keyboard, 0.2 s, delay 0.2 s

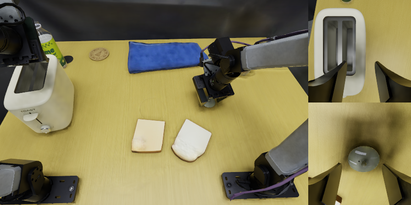R 214 533 387, -9 95 30, 96 1 28, 72. L -330 308 367, -17 66 73, 98 1 22, 49. Camera 557, 0 82 58, 100 0 0

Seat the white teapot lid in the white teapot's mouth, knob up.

R> r1 x1
